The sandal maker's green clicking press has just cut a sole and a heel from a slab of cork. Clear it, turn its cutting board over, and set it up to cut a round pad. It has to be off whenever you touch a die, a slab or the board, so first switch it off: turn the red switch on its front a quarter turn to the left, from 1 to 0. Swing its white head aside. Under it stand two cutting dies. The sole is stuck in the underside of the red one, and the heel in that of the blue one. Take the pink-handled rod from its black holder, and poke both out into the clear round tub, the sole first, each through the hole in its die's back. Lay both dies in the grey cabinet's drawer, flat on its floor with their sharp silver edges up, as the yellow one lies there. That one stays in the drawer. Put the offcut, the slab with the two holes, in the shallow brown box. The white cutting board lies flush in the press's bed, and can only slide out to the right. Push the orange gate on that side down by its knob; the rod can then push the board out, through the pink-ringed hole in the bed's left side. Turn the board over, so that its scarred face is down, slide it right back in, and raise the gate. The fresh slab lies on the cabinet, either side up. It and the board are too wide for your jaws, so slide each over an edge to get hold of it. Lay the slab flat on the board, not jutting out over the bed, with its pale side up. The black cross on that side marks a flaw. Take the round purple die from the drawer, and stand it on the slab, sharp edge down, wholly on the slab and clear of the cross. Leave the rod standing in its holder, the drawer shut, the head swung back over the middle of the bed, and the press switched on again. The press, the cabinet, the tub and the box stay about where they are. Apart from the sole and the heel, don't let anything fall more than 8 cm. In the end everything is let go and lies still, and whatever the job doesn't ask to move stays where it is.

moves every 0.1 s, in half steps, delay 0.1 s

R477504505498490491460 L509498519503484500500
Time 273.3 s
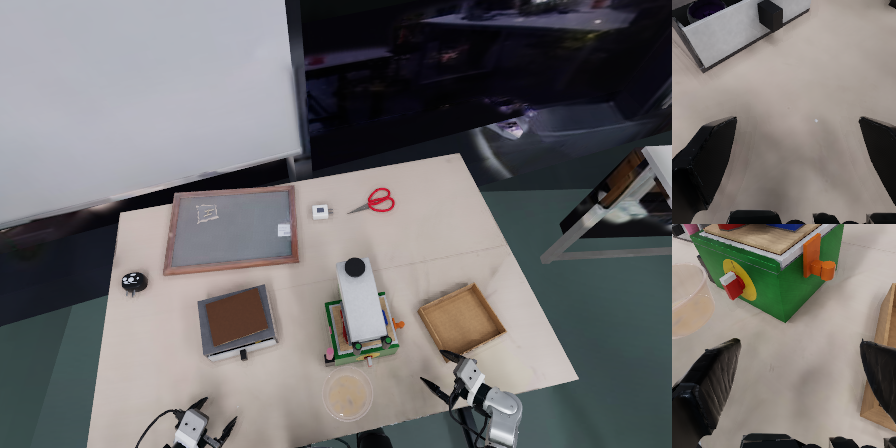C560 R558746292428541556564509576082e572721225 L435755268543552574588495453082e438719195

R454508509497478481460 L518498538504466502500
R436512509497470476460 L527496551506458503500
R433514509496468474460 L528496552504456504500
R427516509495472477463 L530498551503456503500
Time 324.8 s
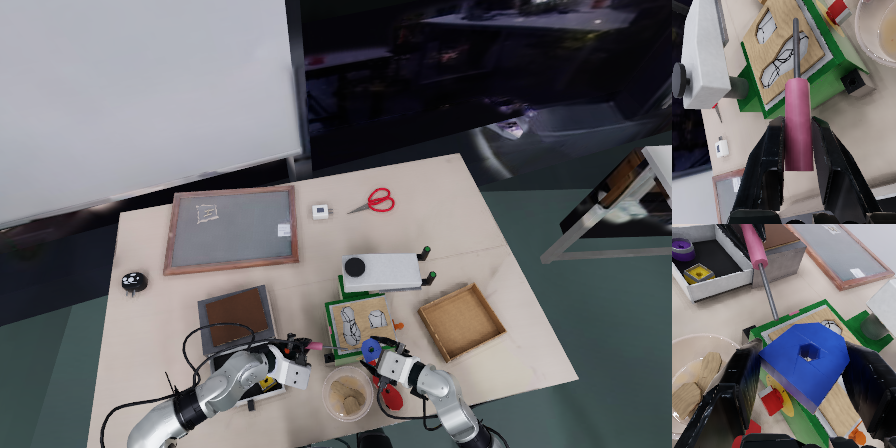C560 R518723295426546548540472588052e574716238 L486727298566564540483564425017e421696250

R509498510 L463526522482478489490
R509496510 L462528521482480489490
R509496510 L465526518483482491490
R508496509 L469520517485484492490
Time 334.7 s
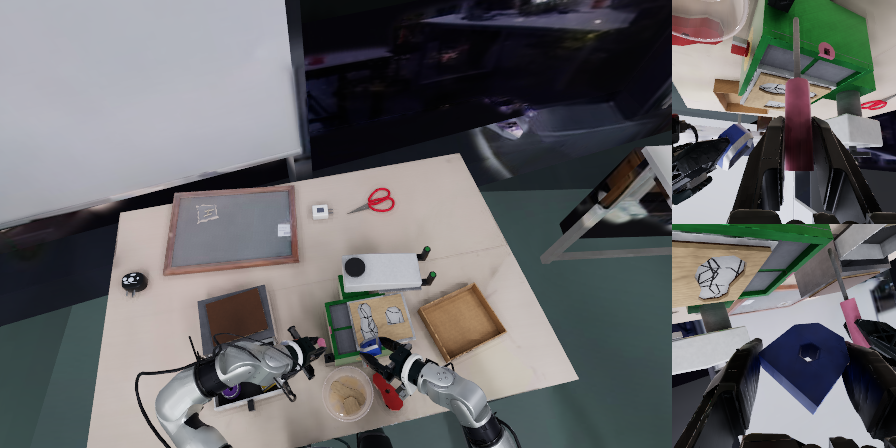C560 R519723297428547551433472431052e576710240 L495724298554574539441501580017e431691265

L516514494498506507490
L513510496498504507490
L511510498498504504490
L506512500
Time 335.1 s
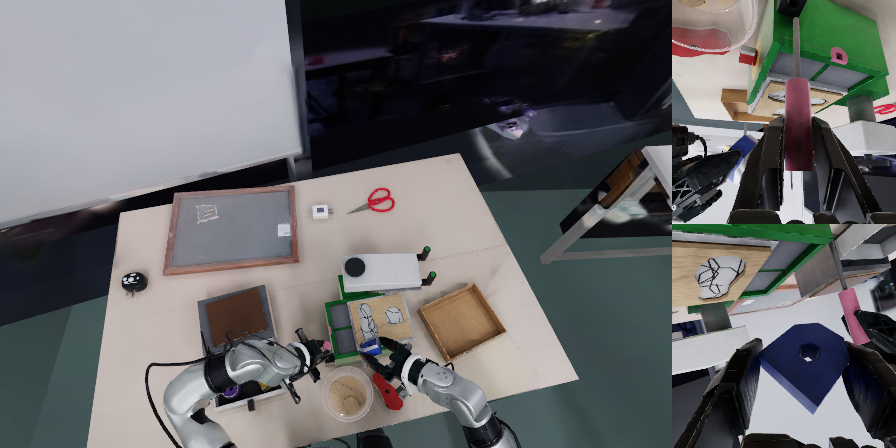C560 R519723297428547551433471431052e576710240 L497726296553577536444499583017e434692267

L501516501
L498516504
L501510501
L501504501
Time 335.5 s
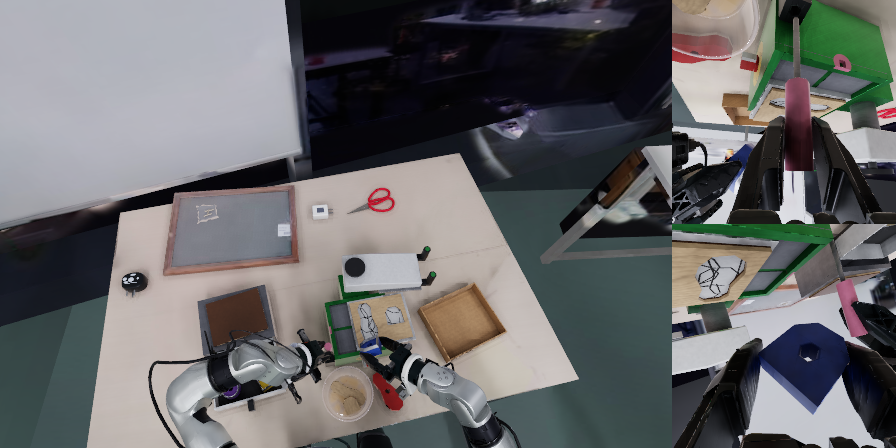C560 R519723297428547551433471431052e576710240 L498728296552578536444499583017e435693268

hold
hold
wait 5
L500506500
L501510499
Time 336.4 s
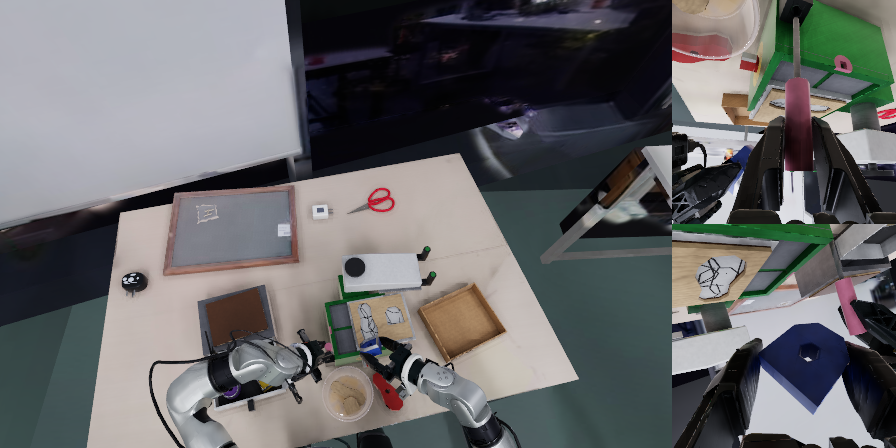C560 R519723297428547551433471431052e576710240 L498729296552578535444500583017e435693268

L500514500
L501514499
L500510500
L501510499
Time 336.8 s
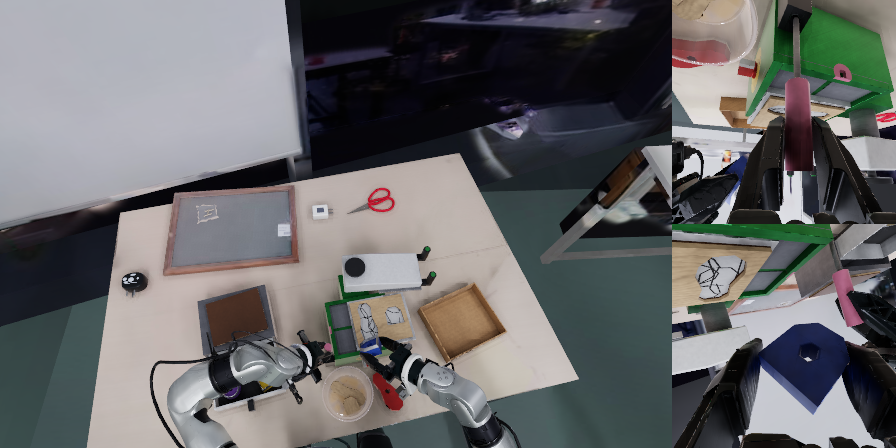C560 R519723297428547551433471431052e576710240 L498731297552578536443500582017e434695268

L503512500
L503514500
L500514500
L500514500
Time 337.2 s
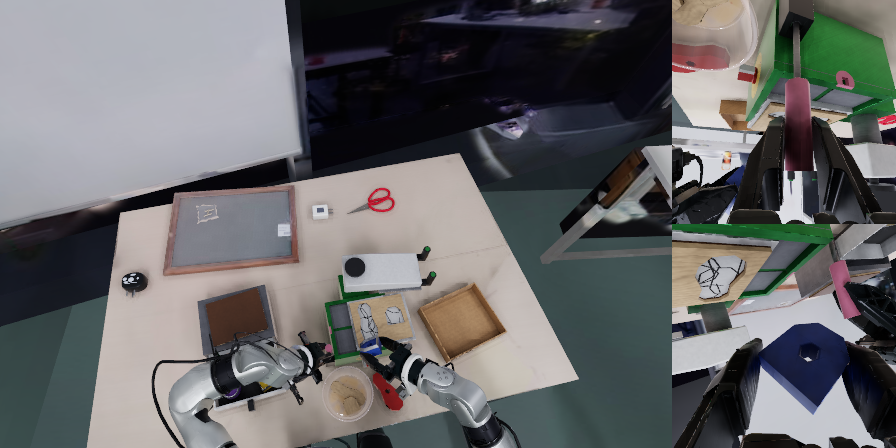C560 R519723297428547551433471431052e576710240 L498733297552578536443500582017e435696268

L500512500
L501512501
L501514501
L501514499
